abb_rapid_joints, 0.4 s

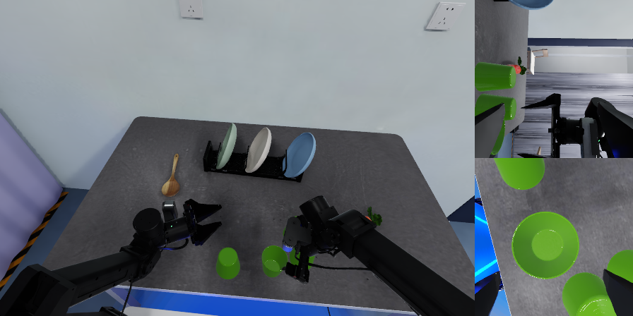R joints 32 77 59 -54 -16 -42, 221 -120 124, 10 40 -91, 97 -25 -1, 91. L joints -18 76 21 54 45 -90, 280 85 190, 45 -89 -1, 3 0 100, 83. Camera -66 15 798, 69 4 -72, 8 -100 2
T_ROB_R: MoveAbsJ [31.9,76.9,58.8,-53.6,-16.3,-42.4], vmax, fine, tool0;
T_ROB_R: g_MoveTo 91.5;
T_ROB_L: MoveAbsJ [-18.4,75.9,21.1,53.6,45.5,-89.8], vmax, fine, tool0;
T_ROB_L: g_MoveTo 83.1;

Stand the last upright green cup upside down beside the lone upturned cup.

T_ROB_R: MoveAbsJ [36.4,82.4,52.5,-41.4,-15.4,-38.8], vmax, fine, tool0;
T_ROB_R: g_MoveTo 91.8;
T_ROB_L: g_MoveTo 82.2;
